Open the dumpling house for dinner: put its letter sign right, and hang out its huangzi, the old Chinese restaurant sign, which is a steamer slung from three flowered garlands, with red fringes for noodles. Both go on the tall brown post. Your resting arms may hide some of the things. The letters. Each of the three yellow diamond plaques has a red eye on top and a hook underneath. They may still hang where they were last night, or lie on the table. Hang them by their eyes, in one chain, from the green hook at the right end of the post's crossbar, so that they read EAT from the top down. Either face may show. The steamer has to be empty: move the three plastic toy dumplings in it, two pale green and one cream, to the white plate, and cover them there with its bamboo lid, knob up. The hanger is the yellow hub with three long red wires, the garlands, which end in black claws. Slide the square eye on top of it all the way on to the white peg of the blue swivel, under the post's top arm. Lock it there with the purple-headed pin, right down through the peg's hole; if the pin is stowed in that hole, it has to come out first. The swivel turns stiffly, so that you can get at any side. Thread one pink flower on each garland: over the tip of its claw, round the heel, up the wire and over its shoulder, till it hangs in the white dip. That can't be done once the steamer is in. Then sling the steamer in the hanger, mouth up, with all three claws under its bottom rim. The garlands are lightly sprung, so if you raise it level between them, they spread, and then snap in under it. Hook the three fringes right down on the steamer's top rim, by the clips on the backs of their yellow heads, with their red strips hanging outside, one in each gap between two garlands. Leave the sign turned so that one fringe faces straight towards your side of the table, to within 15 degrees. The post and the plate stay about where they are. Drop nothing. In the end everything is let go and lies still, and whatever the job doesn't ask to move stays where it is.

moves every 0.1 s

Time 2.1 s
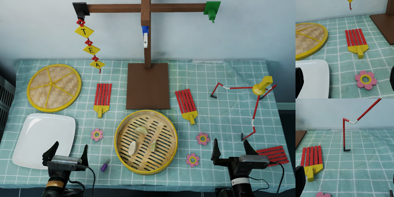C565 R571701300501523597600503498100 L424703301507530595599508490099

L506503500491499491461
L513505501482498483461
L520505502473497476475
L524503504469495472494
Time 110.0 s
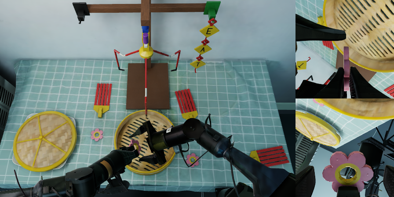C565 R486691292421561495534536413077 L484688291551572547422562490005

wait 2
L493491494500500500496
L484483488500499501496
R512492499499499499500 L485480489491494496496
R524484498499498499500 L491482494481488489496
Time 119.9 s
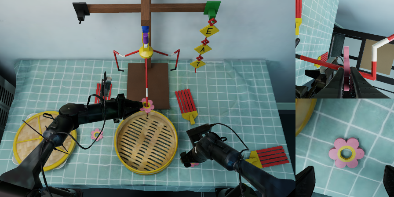C565 R543725290498600500596502529077 L491676326590532529525407525005

L500476495482487494496
L500482495481489494496
L500486495480490493496
L499490496479492493496
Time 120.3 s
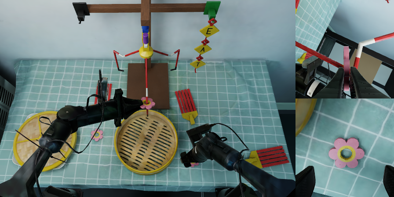C565 R543725290498600500596502529077 L491671325588533534514414548005

L499492497479493493496
L499493498479494493496
L499494498479494493496
L499494498479494492496
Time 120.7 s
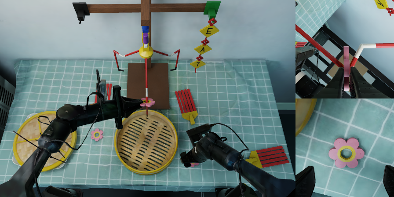C565 R543725290498600500596502529077 L491669324588534532503428569005

L499495499479494492496
L499495499478495492496
L500496499478496492496
L500498499478496492496
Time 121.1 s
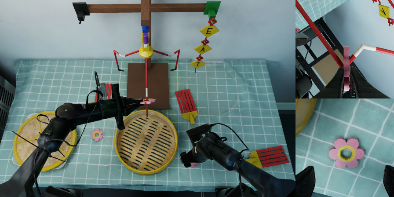C565 R543725290498600500596502529077 L492667324589534530492446584005

L500500500477496492496
L499501501477497492496
L499501501477498492496
L499503504480500493496
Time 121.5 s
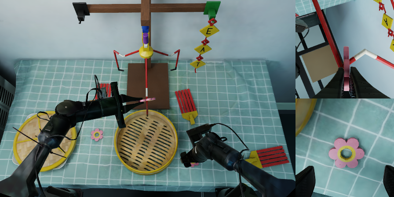C565 R543725290498600500596502529077 L492667325591533526484469594005

L500504506483501493496
L500505509490503495496
L499505511494503496496
L499503512502504498496
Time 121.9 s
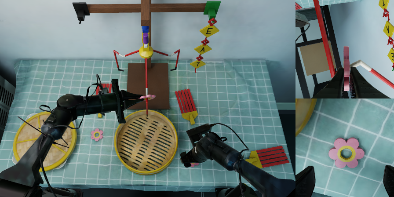C565 R543725290498600500596502529077 L492669328593531521484481597005

L499502511508504499496
L500501508509504500496
L500500507511504501496
L499499507514504501496
